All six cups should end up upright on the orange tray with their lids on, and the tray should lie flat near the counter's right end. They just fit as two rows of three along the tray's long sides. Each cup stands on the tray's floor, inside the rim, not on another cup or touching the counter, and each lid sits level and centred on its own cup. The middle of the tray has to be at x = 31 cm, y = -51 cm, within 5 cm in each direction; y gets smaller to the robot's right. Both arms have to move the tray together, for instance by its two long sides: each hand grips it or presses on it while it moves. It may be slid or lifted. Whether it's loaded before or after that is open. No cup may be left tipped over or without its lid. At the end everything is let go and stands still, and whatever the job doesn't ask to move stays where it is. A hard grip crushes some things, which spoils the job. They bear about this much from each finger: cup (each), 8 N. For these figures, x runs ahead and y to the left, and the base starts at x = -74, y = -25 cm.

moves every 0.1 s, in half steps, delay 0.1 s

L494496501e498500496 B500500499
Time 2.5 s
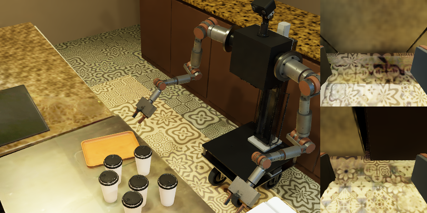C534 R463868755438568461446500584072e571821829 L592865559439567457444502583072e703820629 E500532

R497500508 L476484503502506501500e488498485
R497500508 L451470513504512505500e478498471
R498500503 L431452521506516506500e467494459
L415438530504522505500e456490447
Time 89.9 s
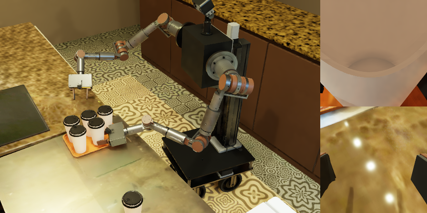C534 R379809731503571430400499495072e441777820 L415824646403519484484500599068e554810621 E500532

L498504499
hold
hold
hold
L500500500500500500505
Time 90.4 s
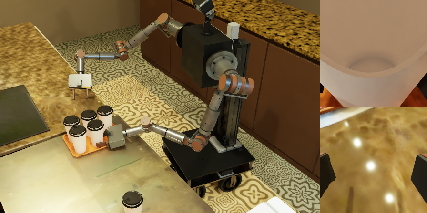C534 R379809731503571430400499495072e441777820 L414824646403519484484500599068e554810622 E500532

L500500500498500499505
hold
L502498501
L512496503
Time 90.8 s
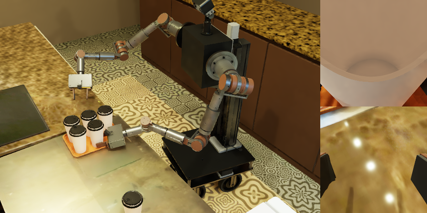C534 R379809731503571430400499495072e441777820 L414823645403519484483501599072e554810622 E500532

L522496504
L525494503
L522490504
L520486504
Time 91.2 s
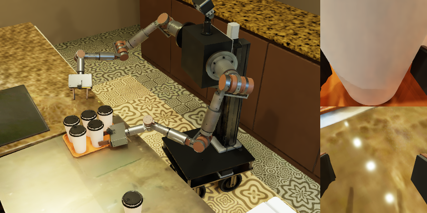C534 R379809731503571430400499495072e441777820 L418821647403519484483500599072e557811621 E500532

L518484503
L518486503
L517486505
L518484503
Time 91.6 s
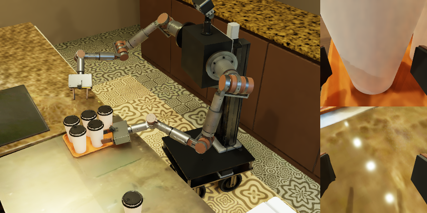C534 R379809731503571430400499495072e441777820 L422817647403519484483500599072e559812620 E500532

L518484503
L518484503
L519484505
L519484505
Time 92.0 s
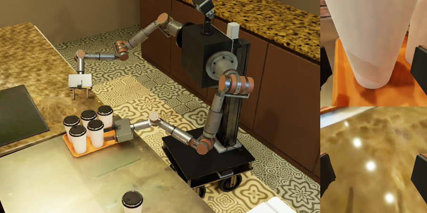C534 R379809731503571430400499495072e441777820 L426813648403519484483500599072e561813619 E500532

L518486503
L516484502
L516484502
L516482504
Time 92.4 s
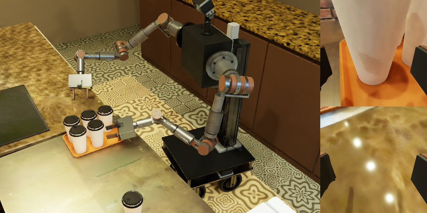C534 R379809731503571430400499495072e441777820 L430810648403519484483500599072e562813618 E500532

L516482504
L516482504
L514480503
L508490501
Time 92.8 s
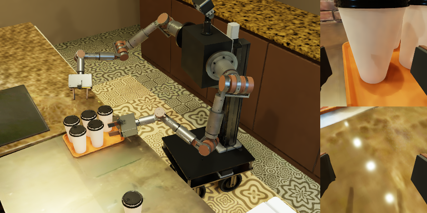C534 R379809731503571430400499495072e441777820 L433806649403519484483500599072e563813617 E500532

hold
hold
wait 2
L502508473501494498500e504500495
L506530397502476494500e517502483
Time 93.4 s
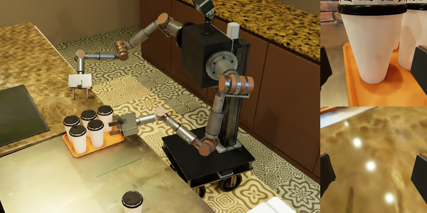C534 R379809731503571430400499495072e441777820 L433806648403519483483501598072e564813616 E500532

L519554303503456493500e535502471
L549564232503440493500e550502460
L587562190502430494500e558500456
L624546183499426497500e562496456
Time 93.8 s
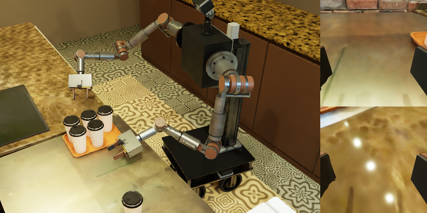C534 R379809731503571430400499495072e441777820 L444819592421525444442499582072e573813609 E500532

L650526206495428502500e559494459
L655508253492436503500e552492465
L634496316492452503500e541492473
L584492395494472504500e526494484
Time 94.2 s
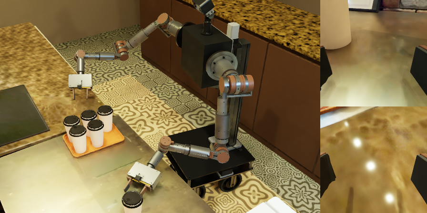C534 R379809730503571430400499495072e441777820 L472822542452521415413500549072e583812602 E500532

L532498463499490502500e509498495
L504500495
hold
hold
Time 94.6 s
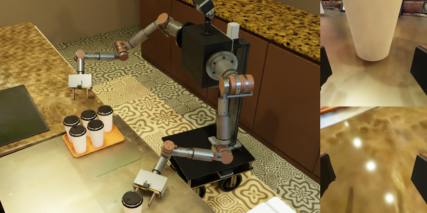C534 R379809730503571430400499495072e441777820 L480821533460519410409500541072e585811600 E500532

hold
L488502476498498499500e483498500
L465510426496496499500e451492500
L453520395500494500500e429486500
L468518418504494501500e442486501
L489506468e474494500
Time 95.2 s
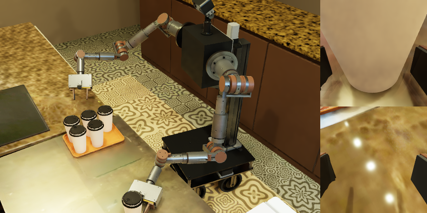C534 R379809730503571430400499495072e441777820 L474825517462519409408501539072e578810600 E500532

L498500495
hold
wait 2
L500500500500500500494
L500500500499500502494
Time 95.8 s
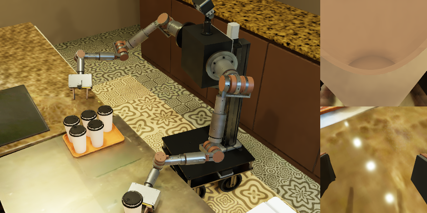C534 R379809730503571430400499495072e441777820 L472825515463519409408501538070e575809600 E500532

hold
hold
L501488498
L500478500
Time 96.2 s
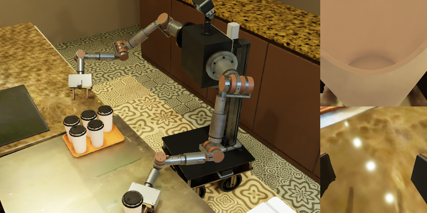C534 R379809730503571430400499495072e441777820 L472824516462519409408500539068e575809600 E500532

L500474500
L500474500
L500474500
L500474500
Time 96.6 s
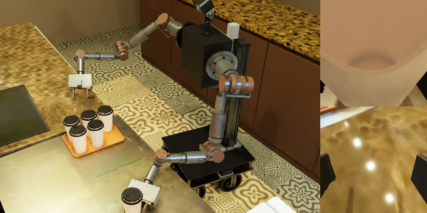C534 R379809730503571430400499495072e441777820 L472820516462519409408500539068e575809599 E500532

L501474498
L501474498
L500484500
L500496500
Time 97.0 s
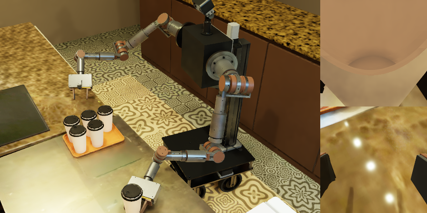C534 R379809730503571430400499495072e441777820 L472814516462519409408500539068e575808598 E500532

hold
hold
L486500518501506498500e499500502
L450502568500520496500e500504506
L410506636500538494500e501510513
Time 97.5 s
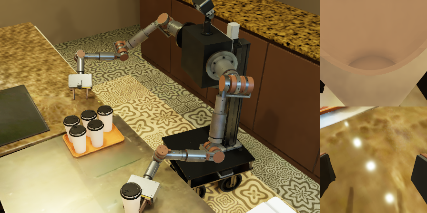C534 R379809730503571430400499495072e441777820 L469814519459519411409501542068e575808598 E500532

L387508705501556492500e505514521
L388506763500568494500e509518527
L407502807500576496500e509520532
L440490831501578498500e510520534
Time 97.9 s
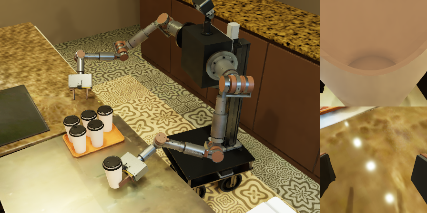C534 R379809730503571430400499495072e441777820 L444814577420523444444506582068e576811604 E500532

L480476830506576502500e509518536
L513464804507570505500e508516533
L536458757506558507500e507514531
L541462690506542507500e506510524
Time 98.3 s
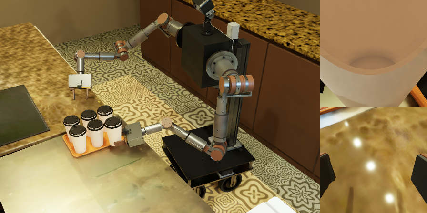C534 R379809730503571430400499495072e441777820 L443808637403522488488503599068e578815609 E500532

L531476607505524504500e503506514
L513490537502508501500e502502505
L502498505
hold
